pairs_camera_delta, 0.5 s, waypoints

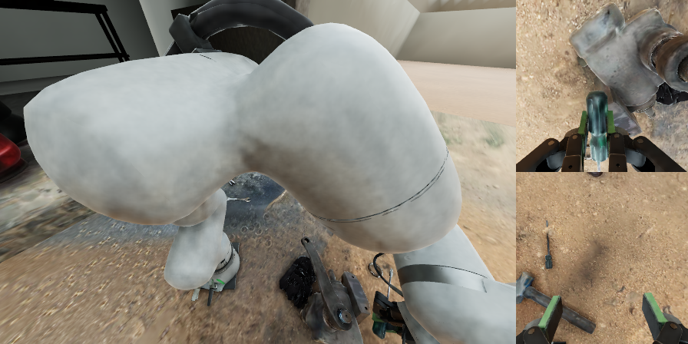R 151 621 -204, 46 64 61, 1 68 -73, 91. L 323 385 372, -8 70 71, -74 -52 43, 23. Camera 714, 0 -73 -69

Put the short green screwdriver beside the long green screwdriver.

R: position x=+0 y=+0 z=-1 rotation rx=-0.2 ry=-0.3 rz=+0.0 grip=+1 | L: position x=+1 y=+82 z=-58 rotation rx=-4.0 ry=+11.7 rz=+13.9 grip=-23
